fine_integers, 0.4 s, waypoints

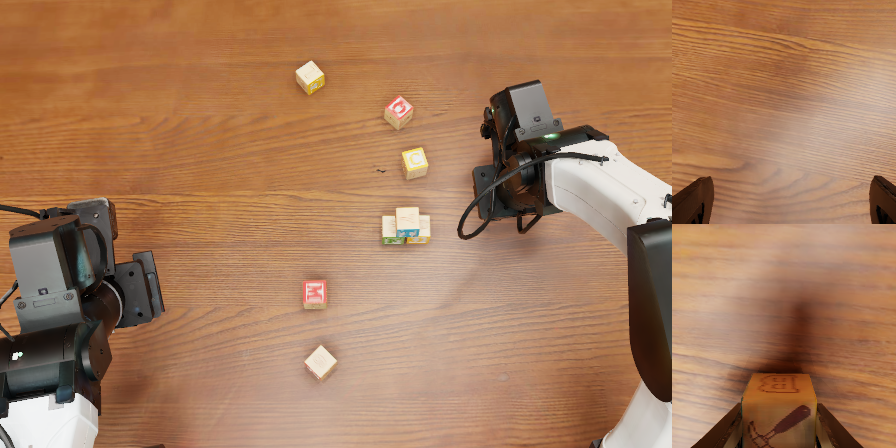R 372 -170 25, 24 3 -97, 13 -99 0, 29. L 236 292 153, 55 9 -83, 17 -99 0, 72. Camera 12 33 907, 35 2 -94, -1 -100 -2
37212,-16979,2512,-30939,-1964,-3875,2937,23594,29155,15264,-29466,-2491,-9016,7158

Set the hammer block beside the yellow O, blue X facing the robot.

36371,-18629,5670,-30682,-3273,-3881,1626,23595,29155,15263,-29464,-2476,-9020,7240
